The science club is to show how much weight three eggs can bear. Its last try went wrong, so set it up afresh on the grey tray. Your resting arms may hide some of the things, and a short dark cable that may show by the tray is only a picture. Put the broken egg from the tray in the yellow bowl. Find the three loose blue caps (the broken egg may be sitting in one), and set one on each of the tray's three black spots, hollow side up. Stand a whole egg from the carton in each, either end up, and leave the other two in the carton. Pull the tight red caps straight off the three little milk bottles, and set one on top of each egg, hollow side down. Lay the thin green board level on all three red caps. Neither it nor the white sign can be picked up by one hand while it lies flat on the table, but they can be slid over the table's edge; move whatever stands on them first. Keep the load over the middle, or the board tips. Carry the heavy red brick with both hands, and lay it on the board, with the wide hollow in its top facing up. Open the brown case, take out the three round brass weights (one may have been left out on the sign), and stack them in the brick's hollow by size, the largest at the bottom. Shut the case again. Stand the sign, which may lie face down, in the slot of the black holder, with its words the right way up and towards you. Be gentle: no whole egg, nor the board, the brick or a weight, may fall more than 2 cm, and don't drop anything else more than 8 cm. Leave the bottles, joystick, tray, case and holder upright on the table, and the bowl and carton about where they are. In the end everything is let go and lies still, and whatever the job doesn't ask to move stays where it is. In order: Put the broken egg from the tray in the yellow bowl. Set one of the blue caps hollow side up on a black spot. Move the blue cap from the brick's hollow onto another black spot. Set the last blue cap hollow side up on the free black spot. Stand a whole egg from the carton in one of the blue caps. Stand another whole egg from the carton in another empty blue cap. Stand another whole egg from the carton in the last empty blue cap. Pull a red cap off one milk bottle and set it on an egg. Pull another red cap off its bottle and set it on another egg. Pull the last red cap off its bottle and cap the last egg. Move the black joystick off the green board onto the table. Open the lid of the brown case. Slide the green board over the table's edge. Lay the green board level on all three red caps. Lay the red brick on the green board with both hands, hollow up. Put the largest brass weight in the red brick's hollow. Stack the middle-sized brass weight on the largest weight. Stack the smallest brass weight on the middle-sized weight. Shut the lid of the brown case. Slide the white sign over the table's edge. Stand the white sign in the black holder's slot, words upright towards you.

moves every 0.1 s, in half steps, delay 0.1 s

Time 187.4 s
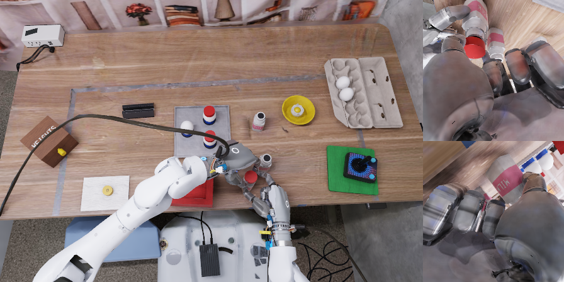C568 R529753314432546557435500424037e578700182 L527736314515598490550501586034e415700245

R500492502502500502521 L415496586
R525478484502500500511 L389514608
R549462466 L385512613
R580452478499494490500 L383512615502500502490
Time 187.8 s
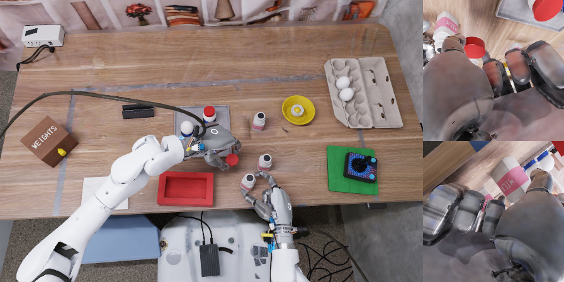C568 R532753311432547557435499424059e581698180 L511735329515598490551501586034e410694251

R594450501494488479500 L385510611
R620446527490484469494 L385510611
R629444538489480463494 L385512609
R641442545491478459493 L407508589
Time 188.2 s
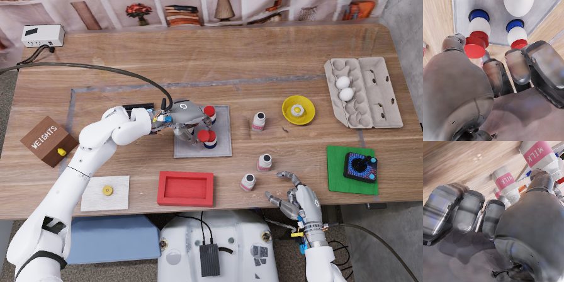C568 R552747310435562545444501417057e595688177 L489738350515599491552500585034e407685262

R641440547489478459500 L428506571
R641442547489478459500 L465504537
R637442549491478459500 L485502515
R639446547489478459495
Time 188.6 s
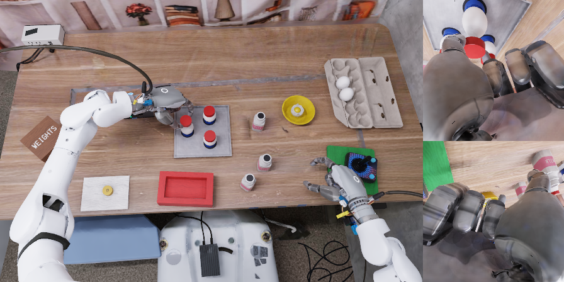C568 R578739317449581527459504409051e613677184 L477739361514599491551500586034e410679271

R641446547487478459495
R639446549489478459500
R635448549489478461500
R607454540490482469500
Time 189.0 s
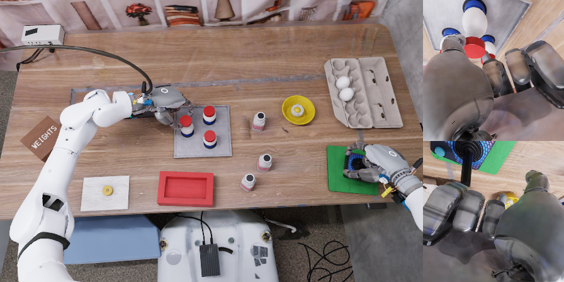C568 R605732324470595509475502403046e626667196 L477739361514599491551500586034e410679271

R584460535494486477500
R541476519499492488500
R511486513
R492494505
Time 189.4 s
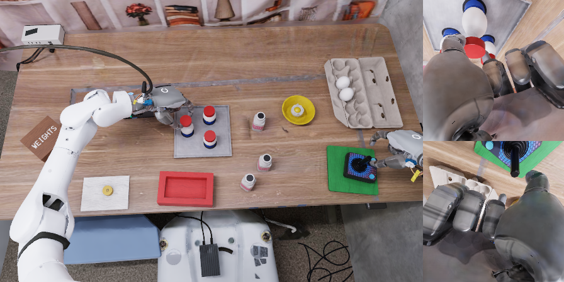C568 R620727329483599503482500402046e631662206 L477739361514599491551500586034e410679271

R492494503
R492494505
R492492505
R492492505
R492494505
R492494505
R492492505
R492492505
R492492505
R492492505
R488524501502498502495 L498520502
R486558497502498502495 L496540504
R493572491500500500488 L496540500
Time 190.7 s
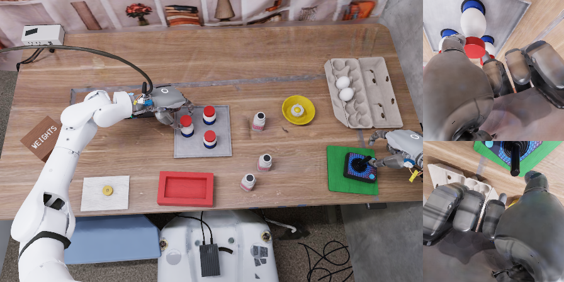C568 R619729329483598504482501402042e631662206 L477741362514599492551500586033e411679272

R494564496498500500491 L498530500
R494534500500498502467 L500512500500500500520
R496514500500498502471 L500506500500500500520
R498502502500500500491 L498502500500500500512
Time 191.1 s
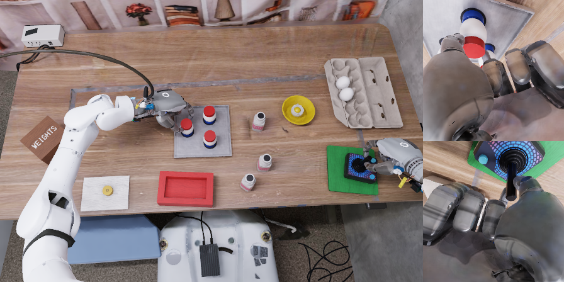C568 R619739328482598504483501402012e630664207 L477746362514599491551500586046e413680273

R498502500500500500491
R498502500500500500491
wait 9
R504484500 L496468498500500502500
R508466503 L494436498502500506500
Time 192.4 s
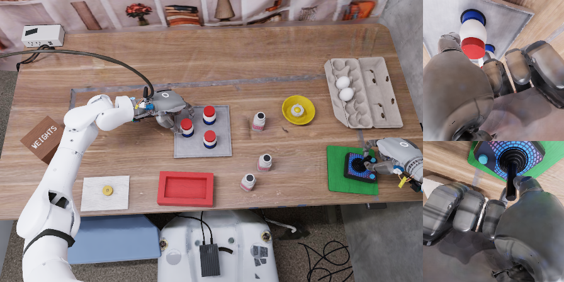C568 R619739329482598504483501402012e630664208 L477745361514599491551501586047e411680272

R538466507 L475418486507496519489
R563474513 L460418467510494529489
R597488514 L429442454515490537482
R611488517 L409466455519486544488
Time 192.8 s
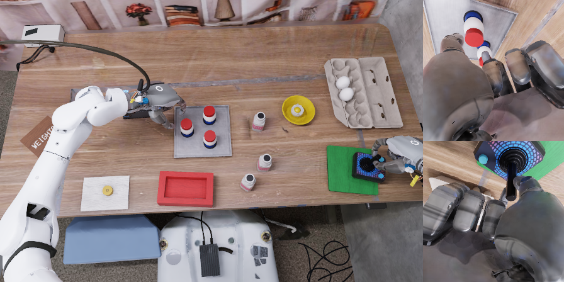C568 R626736328482598503483500401012e631663210 L469731358499600496547504588034e402677264

R615492517 L393492456517482545487
R611496517 L399496456515484539492
R595508513 L383502457515482541491
R583518513 L369502456517480543495
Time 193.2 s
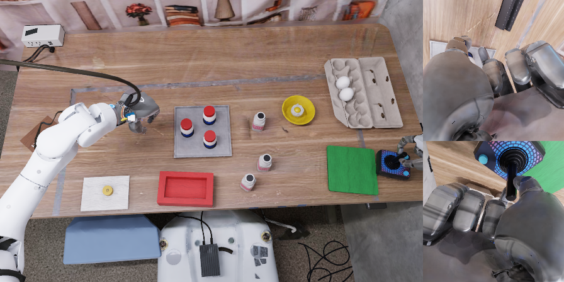C568 R646736331482598503484500401012e633661221 L447728351468595506534506594014e390671248

R548512508e494520548 L367506453517480541500
R522500506e493524515 L371510454515482539500
R499488512 L381524455513482537500e485472431
R501482514 L391536455511484533500e495492439
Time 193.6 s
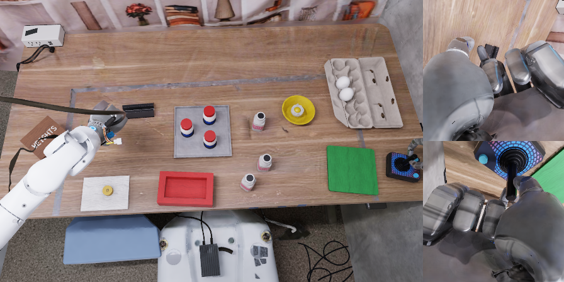C568 R654740331483598502483499402012e632663230 L419728344441580511519501598009e382660233

R501488508 L401560452510484529492
R502488506 L403572456510486529492
R502490504 L413594453506486527500
R502490504e496516498 L418606451504486524500e526578456
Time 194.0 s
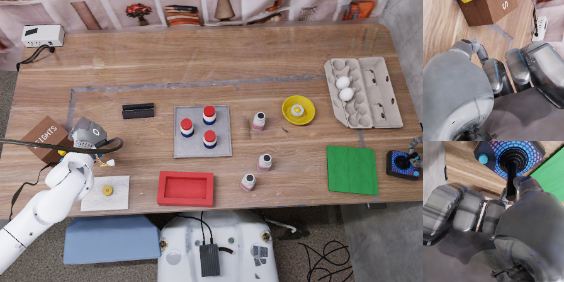C568 R654739331483598503483500402012e632664230 L398738338423563511509493599000e382661224

R500492504e494518498 L439598457503490518500e531580458
R497484512 L451582462501492512500
R499482514 L473540482502496506500
R501488508 L491516489
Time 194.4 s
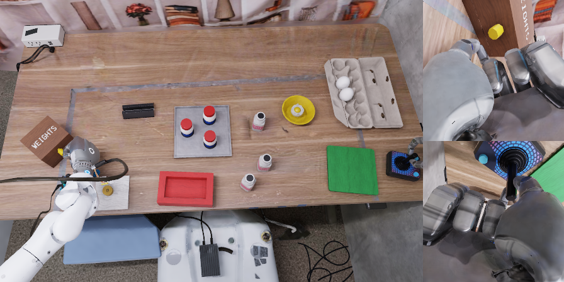C568 R654739331483598503483500402012e631666229 L387754332416553508504491600000e387673218

R502490506
R502490504
R502490504
R502490504
R502490504
R502490506
R502490506
R502492504
R500492504
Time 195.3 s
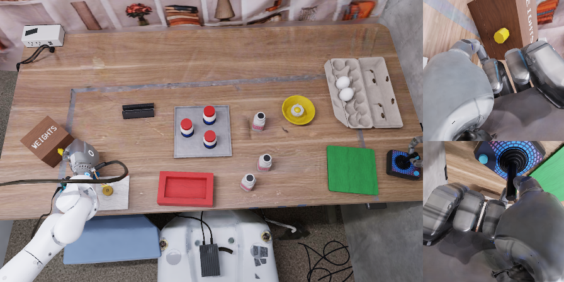C568 R654739331483598503483500402012e631666229 L386755331415553507503491600000e387673217

R500492504
R500494504
R502494504
R502494504
R502494504
R500494504
R500494504
R500494504
R500496502
R500496502
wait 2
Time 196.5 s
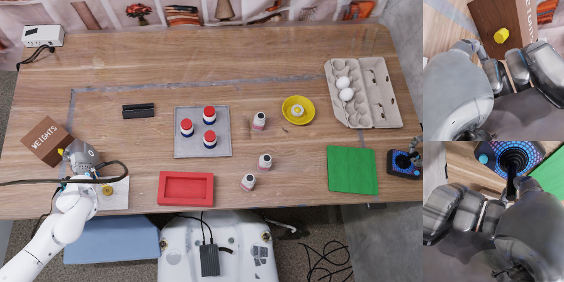C568 R654738332483598504483500402012e631666230 L386755331415553507503491600000e387673217

R502510502
R502520502
R500518500500500500531
R498506500500500500531
R498500500500500500521
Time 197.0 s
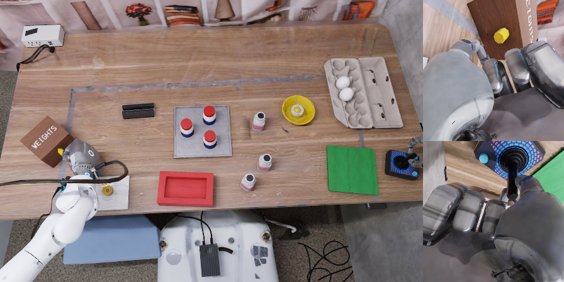C568 R655740332483598504483501402035e631667231 L386755331415553507503491600000e387673217

hold
R500504498
R500506496
R500506496
R500506496
R502504496
R502504498
R500504498
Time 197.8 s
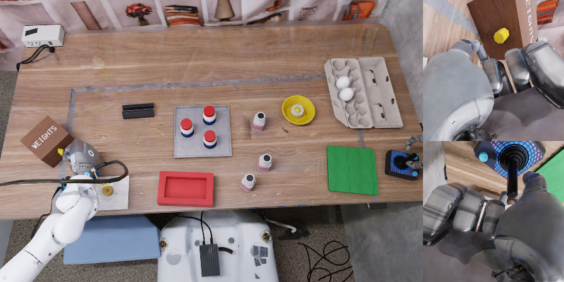C568 R655740332483598504482501402037e631667230 L386755331415553507503491600000e387673217

hold
hold
R500472500 L478502518
R500440500 L459502535
R475438512 L455492537
